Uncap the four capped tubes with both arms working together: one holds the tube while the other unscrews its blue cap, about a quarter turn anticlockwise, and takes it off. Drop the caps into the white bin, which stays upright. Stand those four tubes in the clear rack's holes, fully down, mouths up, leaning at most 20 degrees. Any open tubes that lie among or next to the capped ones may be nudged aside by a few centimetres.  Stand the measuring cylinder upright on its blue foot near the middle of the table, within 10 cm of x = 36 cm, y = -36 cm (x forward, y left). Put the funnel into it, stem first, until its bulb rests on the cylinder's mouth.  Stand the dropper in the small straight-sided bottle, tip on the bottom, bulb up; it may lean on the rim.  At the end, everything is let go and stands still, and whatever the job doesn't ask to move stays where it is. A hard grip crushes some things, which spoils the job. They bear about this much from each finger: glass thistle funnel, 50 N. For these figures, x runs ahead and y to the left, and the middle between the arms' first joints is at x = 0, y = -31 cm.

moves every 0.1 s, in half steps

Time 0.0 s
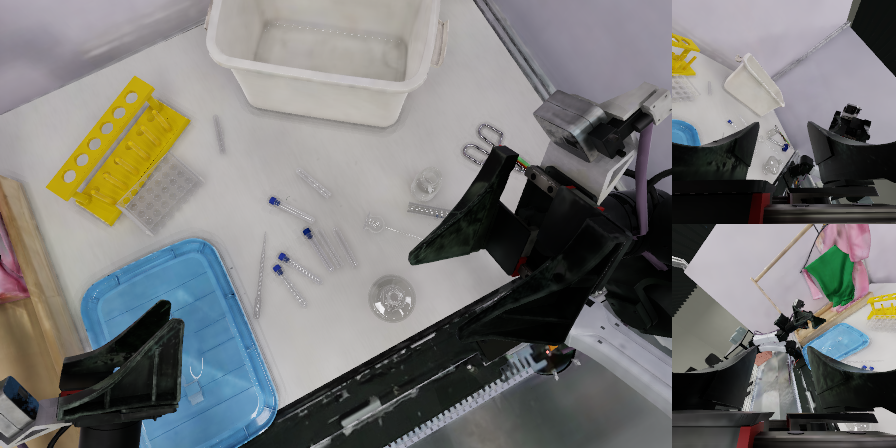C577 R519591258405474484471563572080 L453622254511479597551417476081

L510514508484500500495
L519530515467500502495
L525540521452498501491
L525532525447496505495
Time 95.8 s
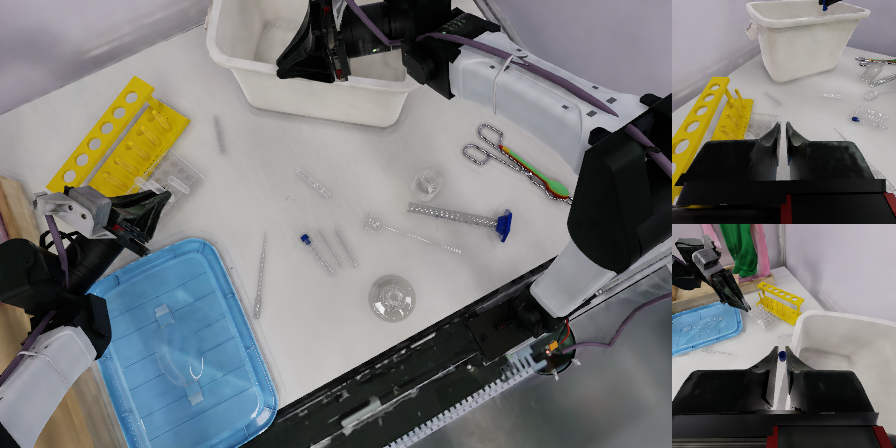C577 R478635335402516492492504600011 L434661299553511584585498447010

R509504578502512496490 L456514517503474499491
R511506568500510496490 L468510512504480500491
R505502553501508498490 L479504509506486501491
R503498552503506499490 L487502507506488501491
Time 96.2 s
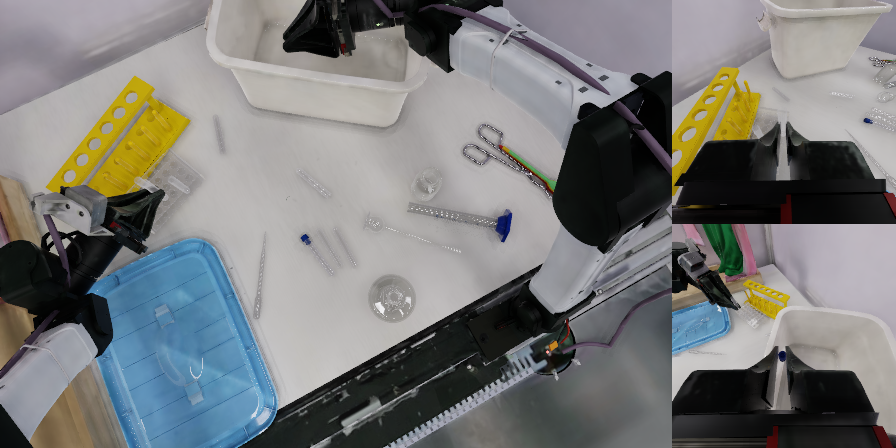C577 R480635347402517498498504600011 L430665301547511588588497453010

R505500549503506499490 L489504503506490501491
R505502544501506498490 L489504503504490500491
R502500538 L492502502504492502491
R500500532 L493504501504492502491
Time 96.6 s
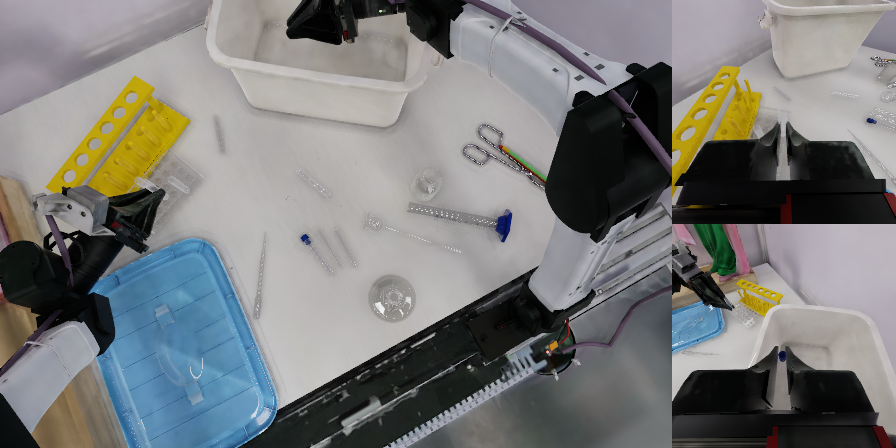C577 R481636352402518500501504600011 L429666302546511588589497454010

R501500530503504499490 L493504501504492502491
R501500530 L493506501504492502491
R503500531502504501490 L493506501504492502491
R501500528 L491504500504492502491
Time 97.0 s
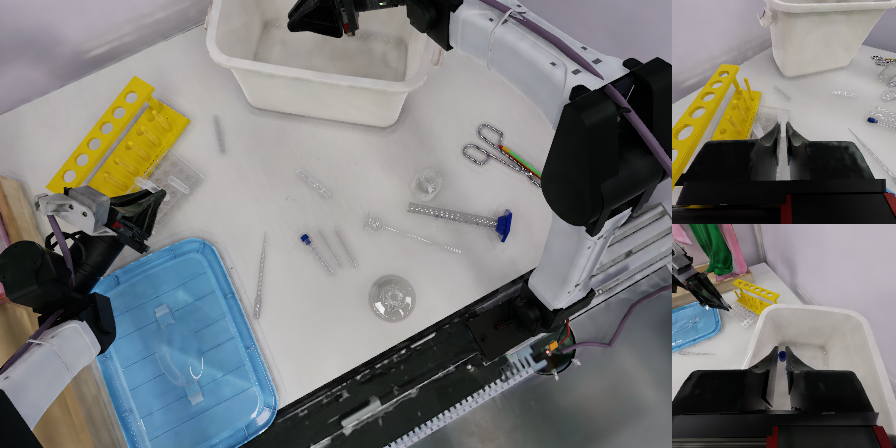C577 R482636354402518501502504600011 L429667302546511588589497454010

R500500521 L493500501504492502491
R498498515 L493500501504492502491
R498496512 L493500501504492502491
R498496512 L491498500504492502491
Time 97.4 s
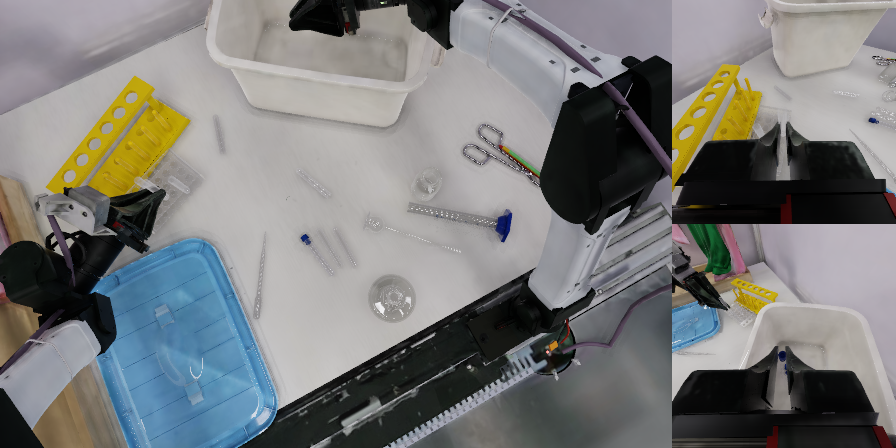C577 R482636355402519501502504600011 L429667302546511588589497454010

R498496512 L494500499504492502491
R498496512 L496502498503494499491
R500498509
R499498506
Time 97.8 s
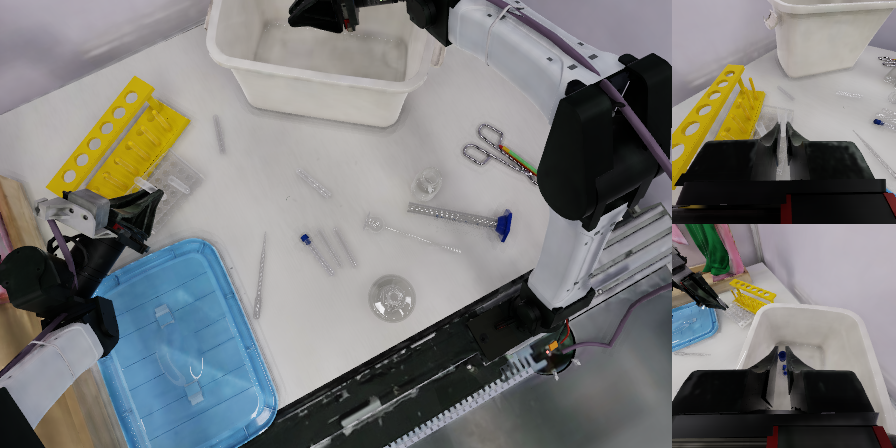C577 R482636357402518502503503600011 L428667302543510590590499457010

hold
hold
L504504497
R498496499 L504504497
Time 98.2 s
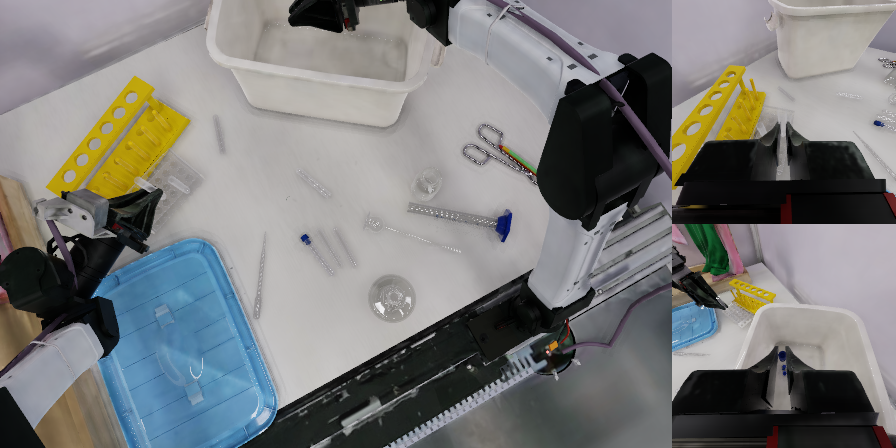C577 R482636357402518502503503600011 L428666302543509590590499457010

L503502499
hold
hold
hold
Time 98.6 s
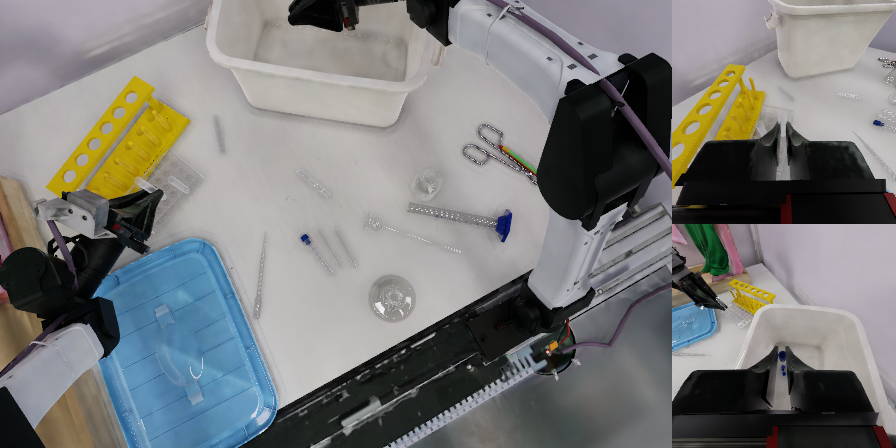C577 R482636357402518502503503600011 L428667302543509590590498457010

hold
R501500498498500499518 L499502497
R501500498500500500518 L496502495
R501500498500500500516 L496506495
L496510495
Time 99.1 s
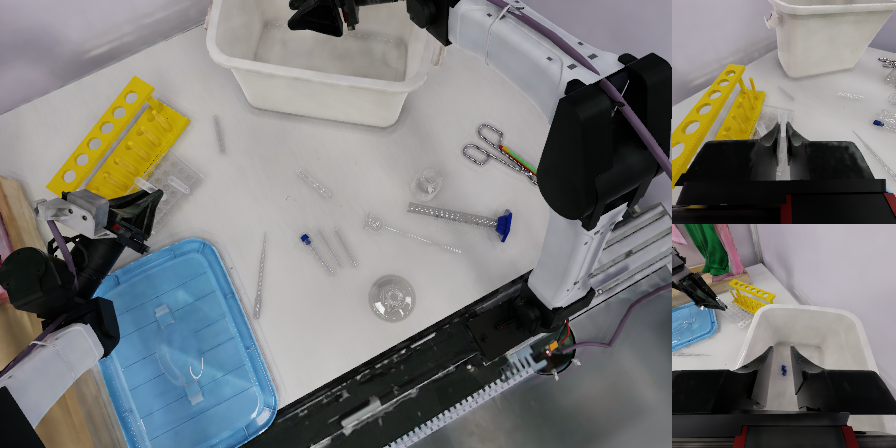C577 R482636357402518502503503600027 L428667302542509590591498458010

L497514496
L497514496
L497510496
L497508496
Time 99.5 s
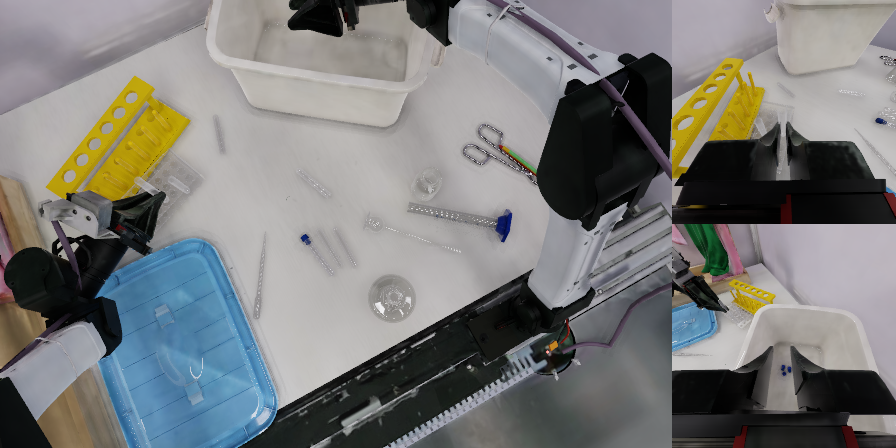C577 R482636357402518502503503600027 L428670302542510590591497458010

L497508496
L497510496
L497514496
L497516496
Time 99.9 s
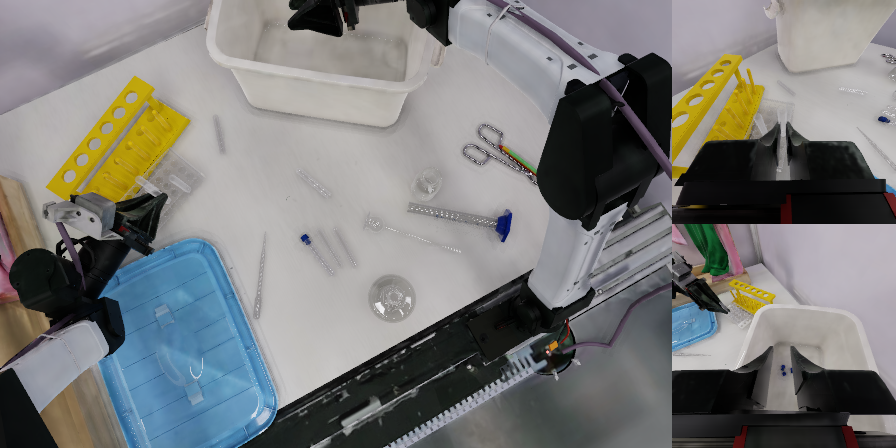C577 R482636357402518502503503600027 L428672302542510590591497458010

L497514496
L497514496
L497510496
L497512496
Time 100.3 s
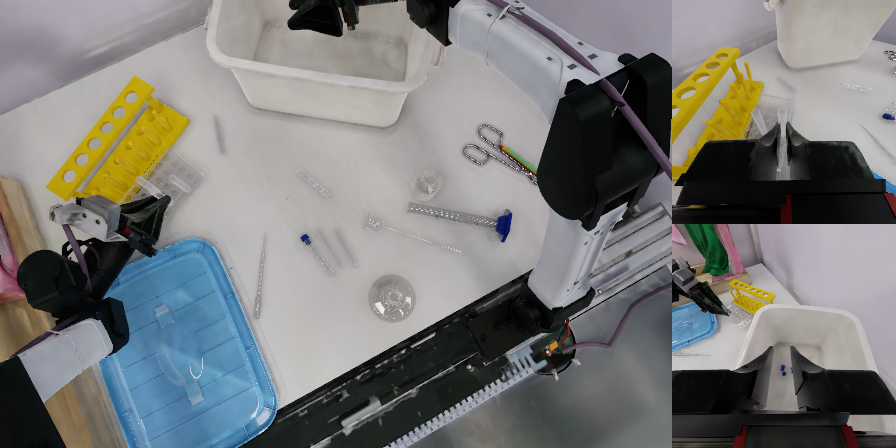C577 R482636357402518502503503600027 L428675301542511590591497458010

L497506496
L497500496
L497496496
L497494496
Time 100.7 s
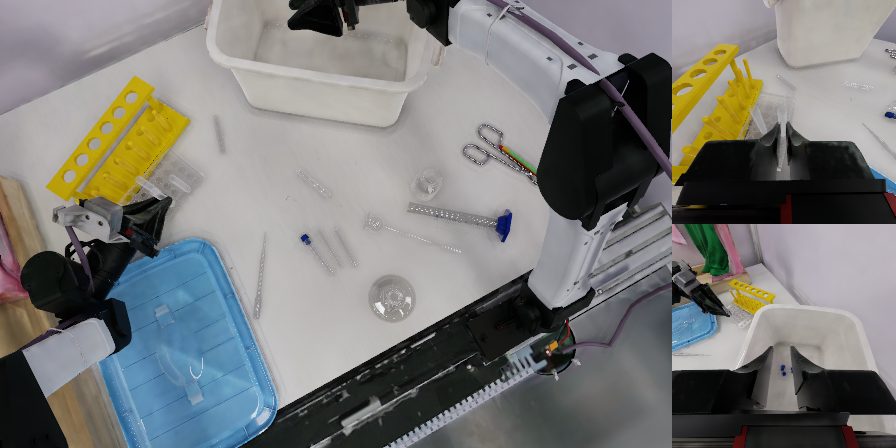C577 R482636357402518502503503600027 L428676301542510590591497458010

L497494496
L497496496
L497496496
L499496497
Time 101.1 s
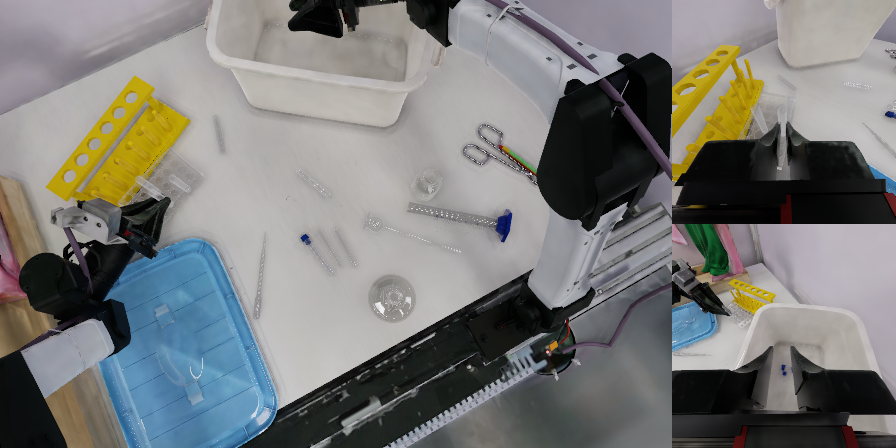C577 R482636357402518502503503600027 L427676301542510590591498458010

hold
hold
hold
hold
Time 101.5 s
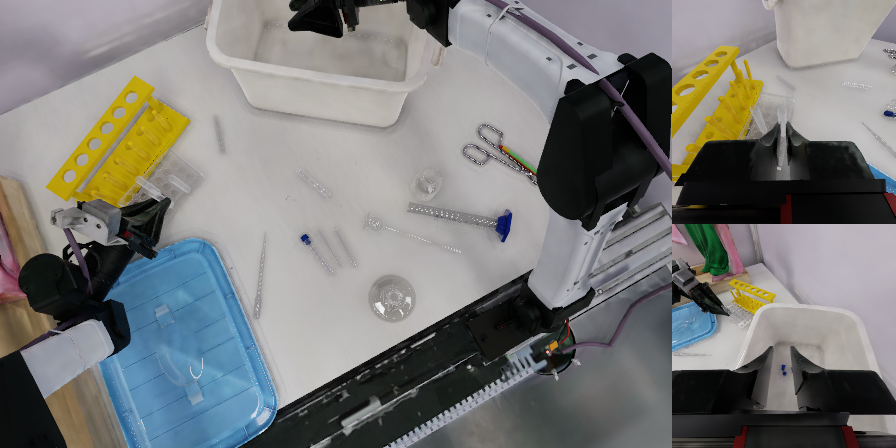C577 R482636357402518502503503600027 L428676301543510590590498457010

hold
L499498502499500502514
L499498502499500502514
L499498502499500502512
hold
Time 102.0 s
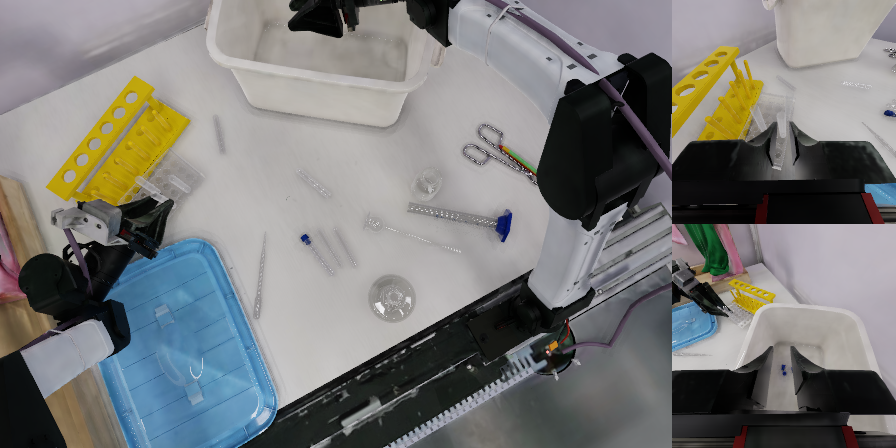C577 R482636357402518502503503600027 L428676301543510590590498457023

hold
hold
hold
L498470499
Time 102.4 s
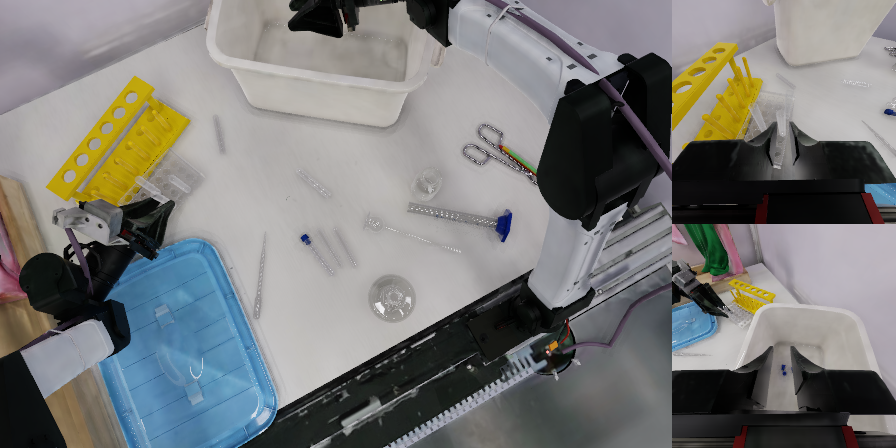C577 R482636357402518502503503600027 L428677301543511590590497457023

L496444498
L488414480
L480394466
L497420455489492499500
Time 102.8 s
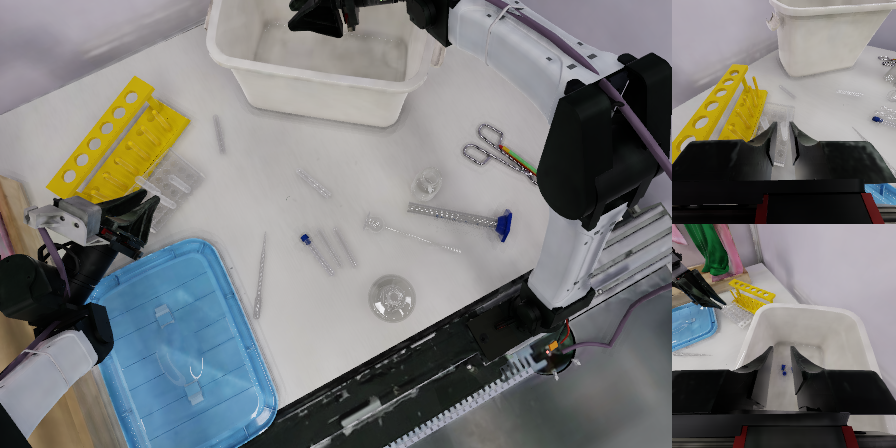C577 R482636357402518502503503600027 L425663299542509590591501458023

L522458453472488493500
L554506461454482488500
L565538474445476488500
L569556479438472489500
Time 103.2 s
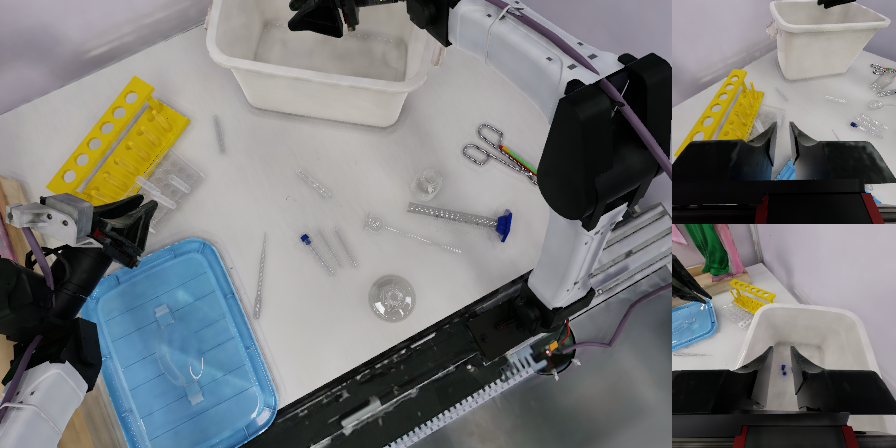C577 R482636357402518502503503600027 L430655294538516591593496462023

L563562477437468490500
L552556476437464490500
L546540482440462492500
L545524488446460495500
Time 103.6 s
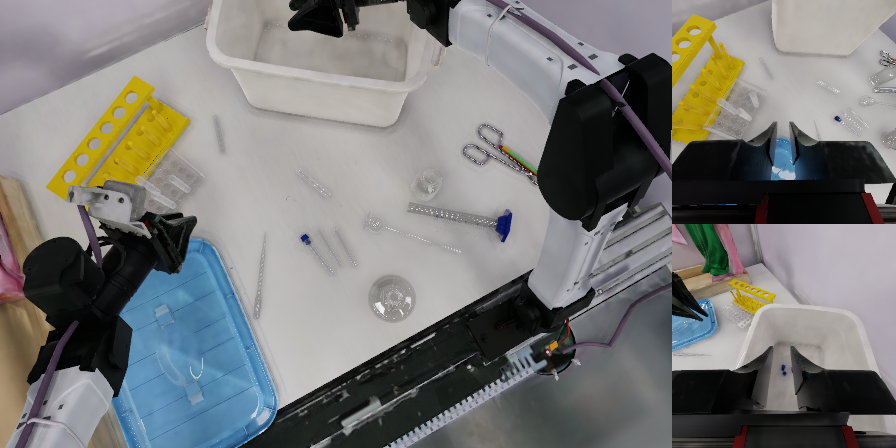C577 R482636357402518502503503600027 L443663290529545585596482477023

L546516491447460496500
L546516487447460496500
L547516485447460496500
L545518484447458496500
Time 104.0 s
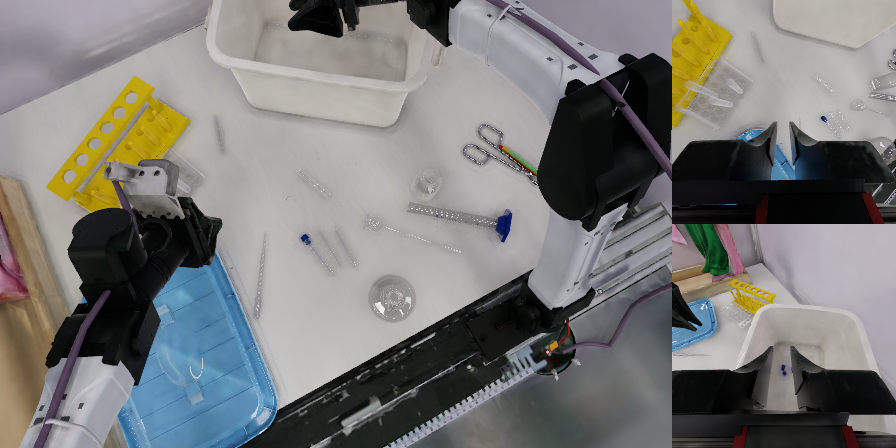C577 R482636357402518502503503600027 L452664289521561577597478491023

L548528483447460496500
L550540480443460496500
L550544475440460497500
L552540476442460498500
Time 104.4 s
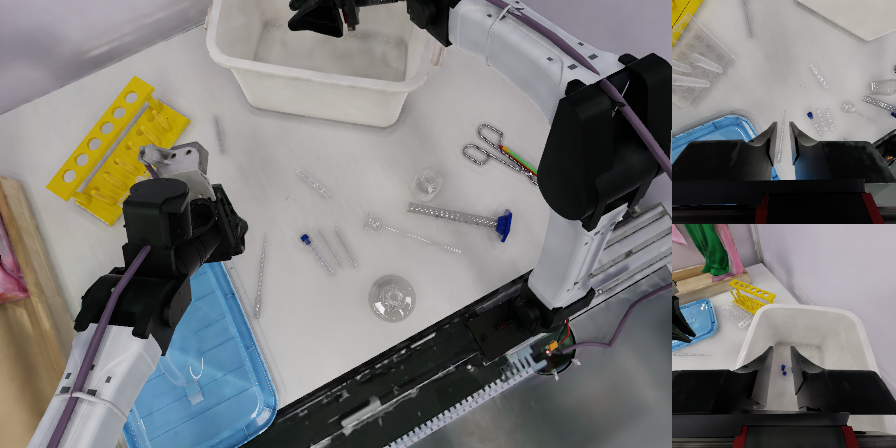C577 R482636357402518502503503600027 L462665288513579561596476512023

L553534474444460499500
L554534473444460499500
L555534471443462500500
L556534469443462500500
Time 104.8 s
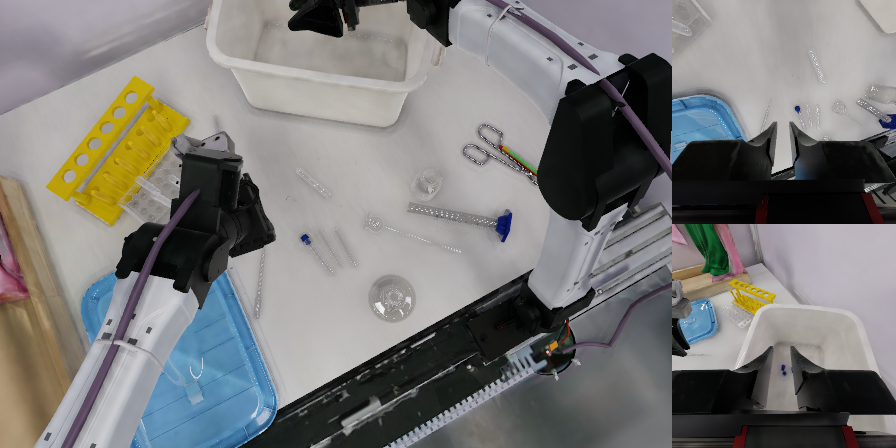C577 R482636357402518502503503600027 L472667287508591542593478530023

L558534466443464500500
L558534461442464502500
L558532461442464502500
L559532459440464501500
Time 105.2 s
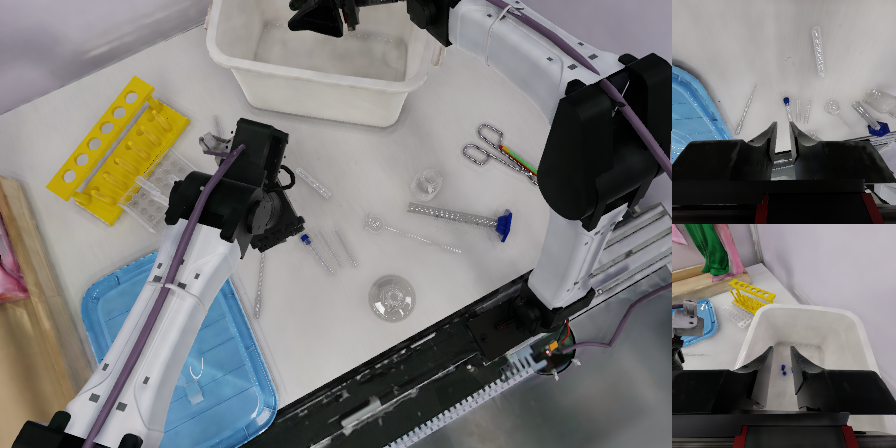C577 R482636357402518502503503600027 L481670286505598521587486547023

L558532457442468502500
L542528457451474502500
L530534457461480504500
L520538461470484504500
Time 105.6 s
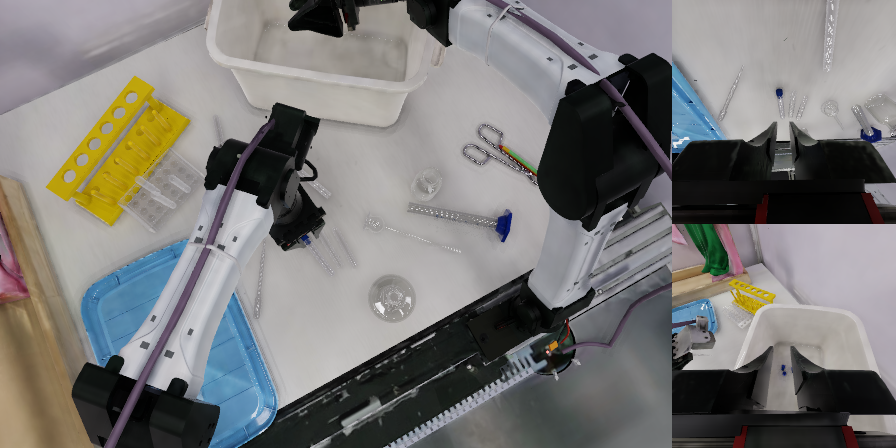C577 R482636357402518502503503600027 L487673284505600504582494558023

L516538470477488504500
L518540480482490504500
L519540483483492502500
L518538485485494503500
